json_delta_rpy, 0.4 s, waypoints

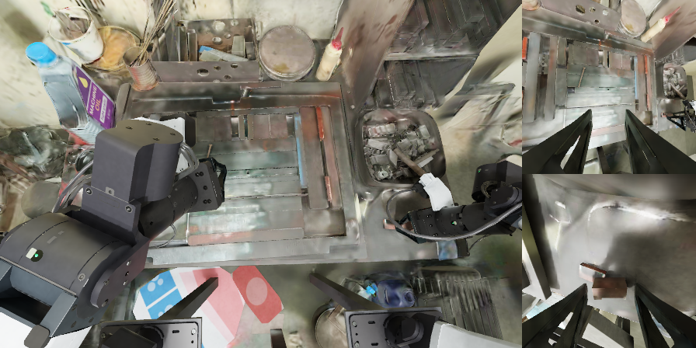R 217 -338 1, 0 24 -97, 16 -96 -24, 64. L 307 107 201, 51 -29 -81, 1 -94 34, 45. Camera 194 29 605, 26 -2 -97, -4 -100 1

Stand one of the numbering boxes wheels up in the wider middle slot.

{"right": {"position": {"x": 0.0, "y": 0.1, "z": 0.0}, "rotation": {"roll": 0.1, "pitch": 0.0, "yaw": 0.0}, "grip": 0.22}, "left": {"position": {"x": 0.1, "y": 0.3, "z": -0.1}, "grip": 0.45}}
